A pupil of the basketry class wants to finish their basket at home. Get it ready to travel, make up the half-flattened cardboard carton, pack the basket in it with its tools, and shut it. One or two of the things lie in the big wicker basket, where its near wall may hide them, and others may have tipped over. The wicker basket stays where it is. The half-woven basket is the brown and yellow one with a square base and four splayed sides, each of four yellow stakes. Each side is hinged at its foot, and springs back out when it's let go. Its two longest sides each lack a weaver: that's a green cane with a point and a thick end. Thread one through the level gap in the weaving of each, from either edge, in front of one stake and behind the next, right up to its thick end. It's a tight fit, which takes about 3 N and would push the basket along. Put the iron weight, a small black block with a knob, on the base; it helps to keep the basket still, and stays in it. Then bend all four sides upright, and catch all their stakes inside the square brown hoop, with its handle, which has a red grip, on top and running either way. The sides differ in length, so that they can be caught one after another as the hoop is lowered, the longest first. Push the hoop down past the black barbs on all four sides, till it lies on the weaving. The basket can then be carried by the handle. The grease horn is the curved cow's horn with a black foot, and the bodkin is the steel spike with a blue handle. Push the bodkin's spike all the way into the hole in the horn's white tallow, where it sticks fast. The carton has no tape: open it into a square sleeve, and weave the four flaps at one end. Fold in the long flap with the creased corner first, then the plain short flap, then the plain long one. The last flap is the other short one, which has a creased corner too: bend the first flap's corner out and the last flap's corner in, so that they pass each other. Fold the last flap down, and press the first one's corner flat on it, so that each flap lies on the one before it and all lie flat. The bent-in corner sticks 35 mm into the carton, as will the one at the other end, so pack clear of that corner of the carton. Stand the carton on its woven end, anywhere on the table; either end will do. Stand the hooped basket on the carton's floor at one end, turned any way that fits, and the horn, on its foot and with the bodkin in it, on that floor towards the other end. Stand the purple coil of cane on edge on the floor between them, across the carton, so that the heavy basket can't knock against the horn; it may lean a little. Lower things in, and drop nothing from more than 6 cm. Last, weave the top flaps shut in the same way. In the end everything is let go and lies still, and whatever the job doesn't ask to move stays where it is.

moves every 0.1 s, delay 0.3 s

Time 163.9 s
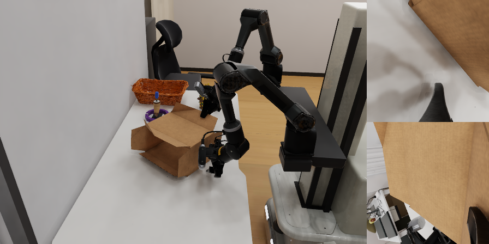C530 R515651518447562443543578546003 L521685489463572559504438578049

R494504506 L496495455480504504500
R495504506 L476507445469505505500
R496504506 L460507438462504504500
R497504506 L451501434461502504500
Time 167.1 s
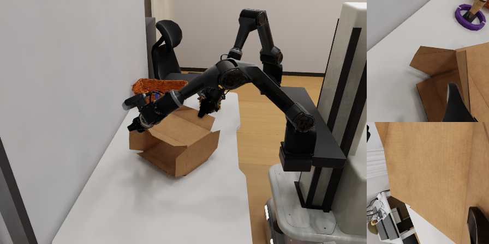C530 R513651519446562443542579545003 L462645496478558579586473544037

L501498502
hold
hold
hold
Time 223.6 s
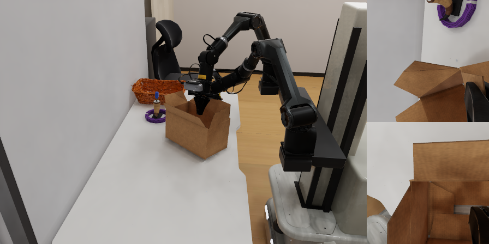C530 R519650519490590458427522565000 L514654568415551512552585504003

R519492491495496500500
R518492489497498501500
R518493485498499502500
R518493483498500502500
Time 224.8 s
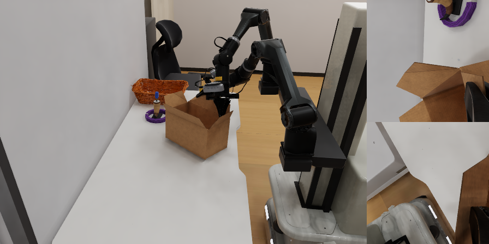C530 R537648511499586449425533557000 L513654568414549512549587497003

R500498495 L502501501490506508498
R500498495 L502500501494504505498
R500498495 L502500502498502503498
R500498497 L502499502
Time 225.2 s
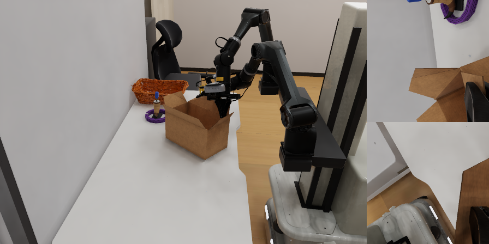C530 R538648510499586449425533557000 L513655567410542513539590480003

L502499502
L502499502
L502499502
L502499502
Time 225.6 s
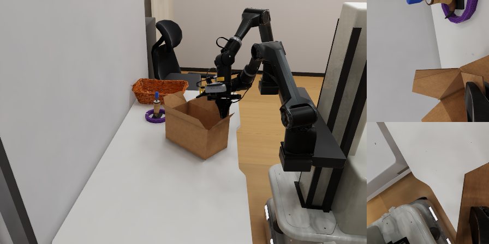C530 R538648509499586449424532556000 L513655567410541513538590478003

L501499501
hold
hold
hold
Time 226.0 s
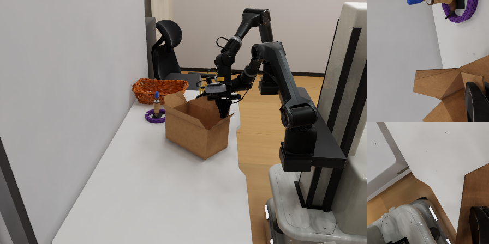C530 R538648509499586449424532556000 L514655567409540513536590477003

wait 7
R500493503500502500500 L500500501500500500521
R500487506501505499500 L500500501500500500521
R501469515502511498500 L500498501500500500514
R503455523503516497500 L497490501
R502448542505523495500 L496490501
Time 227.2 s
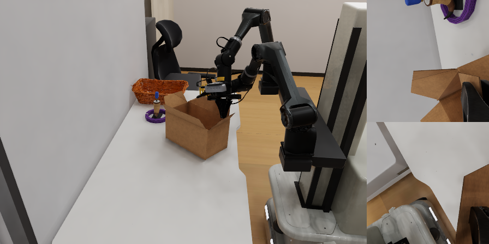C530 R537646509497586449425532558000 L515658567410542514538589476022

R501448557507527493500 L496490501
R497458573508529493500 L497491501
R491467584508531493500 L497491501
R489473589508531493500 L497492501
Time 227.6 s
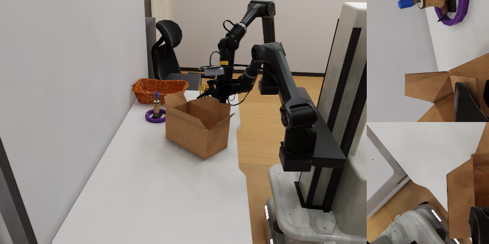C530 R537629518488587453441532574000 L515658567411542514538589476023

R490475589508530492500 L497493501
R491475589508530492500 L497493501
R493475589508530492500 L497494501
R500493590509531492500 L498495501
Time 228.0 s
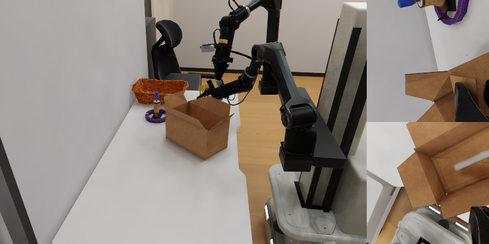C530 R531616545478591465473529592000 L515658567411543514539589476023

R507509589508531493500 L498497500
R514528586508531493500 L498499508
R518539584508530493500 L499501516
R518542581507530494500 L500505525
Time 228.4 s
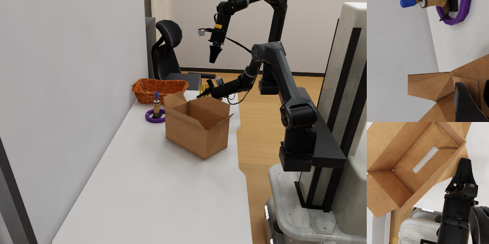C530 R528611574474595481508522597000 L515657567410542514539589477023

R516542580507530495500 L502512529
R516541580506529496500 L504514529
R517541580506529496500 L505513527
R515540571506526496500 L503503516499499498500
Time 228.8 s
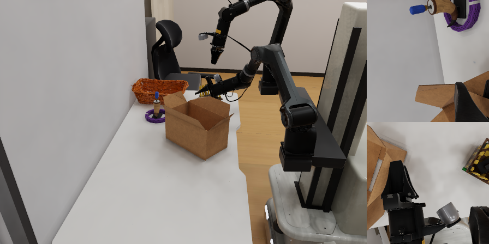C530 R533625602479598497543512589000 L513656575410540514537590479023

R514539561506524495500 L501493506501498497500
R508533540504517496500 L495473500504494494500
R504528522502512497500 L489455498508490492500
R503518509501506498500 L486440483513485488500
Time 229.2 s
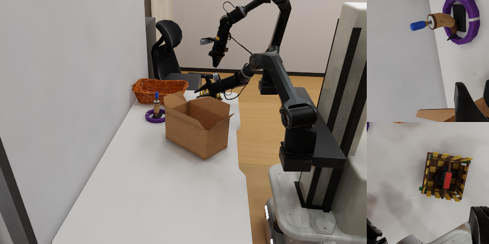C530 R537637626483598510569504572000 L513657581410542513539590479023

R504510504500503498500 L486435468517480485500
R505506502 L496455445518478483500
R506505502 L506476428518478481500
R505505501 L511497422517478482500
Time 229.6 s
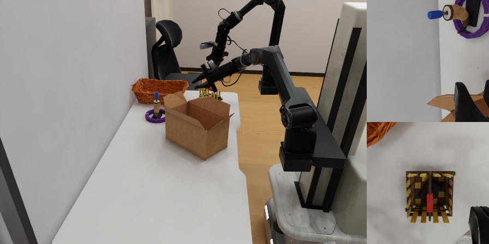C530 R537643632485598514576502565000 L509638578414550506550586498023

R505505501 L511508426517479482500
R504504501 L510512431518481483500
R503503501 L509512434519482484500
R502501500 L508511435519482485500
